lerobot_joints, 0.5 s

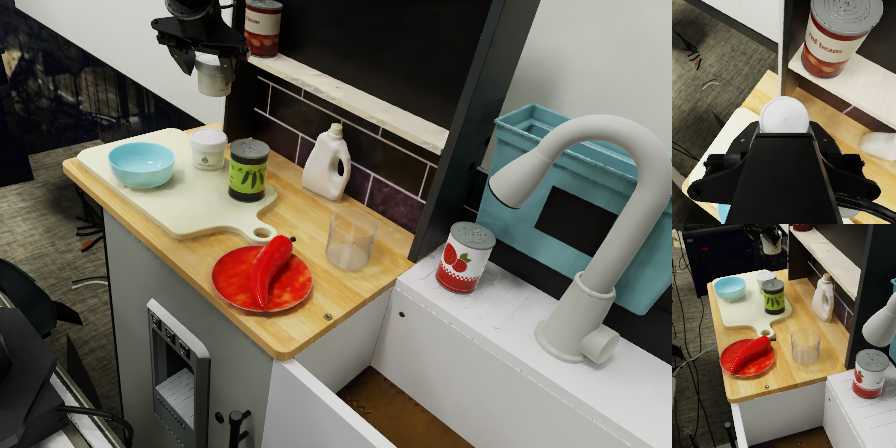R joints 21 2 22 15 28 -22, 350 157 132, 51 32 -80, 54 -84 1, 43. Camera -10 -318 331, 68 48 -56, 66 -74 16
{"j1.pos": 21.3, "j2.pos": 1.7, "j3.pos": 21.7, "j4.pos": 15.0, "j5.pos": 28.4, "j6.pos": -22.5, "grip.pos": 77}

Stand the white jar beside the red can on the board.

{"j1.pos": 33.5, "j2.pos": 13.3, "j3.pos": 26.5, "j4.pos": 0.8, "j5.pos": 11.8, "j6.pos": -1.0, "grip.pos": 57}
